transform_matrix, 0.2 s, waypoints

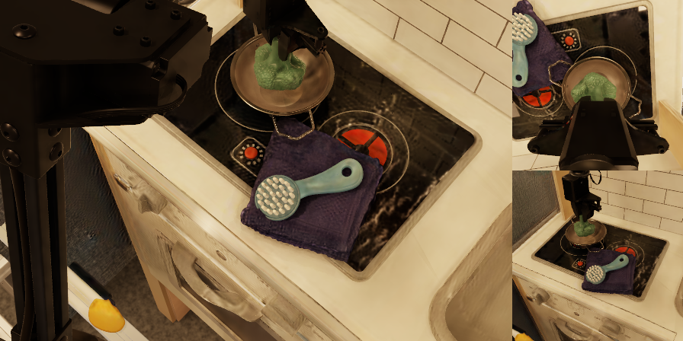R 344 92 82, -1 0 -100, 20 98 0, 17. Camera 16 -158 612, 35 30 -89, 65 -76 0
matrix: -0.980 0.200 -0.006 0.344 0.200 0.980 0.005 0.092 0.007 0.003 -1.000 0.082; gripper: 0.017

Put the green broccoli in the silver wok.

matrix: -0.981 0.195 -0.010 0.344 0.195 0.981 0.009 0.093 0.012 0.007 -1.000 0.069; gripper: 0.001
